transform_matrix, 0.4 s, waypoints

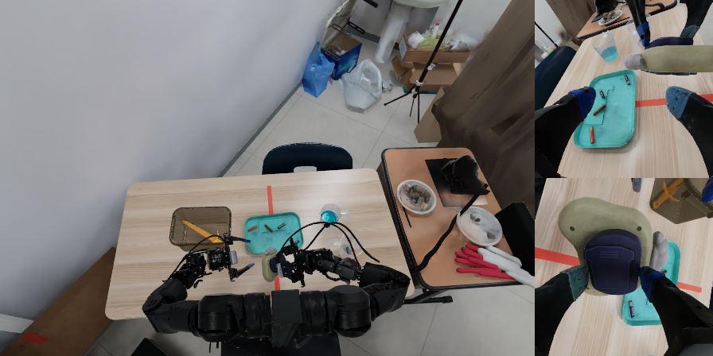R 207 -14 158, 19 65 -74, 88 22 42, 52. L 245 89 175, 23 -94 -25, -92 -13 -37, 73. Camera -109 45 1244, 53 -2 -85, -4 -100 0
right matrix: -0.434 0.881 0.186 0.207 0.726 0.220 0.651 -0.014 0.533 0.418 -0.735 0.158; gripper: 0.052
left matrix: -0.316 -0.920 0.233 0.245 -0.314 -0.130 -0.940 0.089 0.895 -0.371 -0.248 0.175; gripper: 0.073

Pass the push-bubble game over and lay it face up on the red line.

right matrix: -0.602 0.772 0.202 0.218 0.537 0.205 0.819 -0.022 0.591 0.601 -0.538 0.175; gripper: 0.011
left matrix: -0.511 -0.855 0.085 0.251 -0.103 -0.037 -0.994 0.072 0.853 -0.517 -0.070 0.186; gripper: 0.087
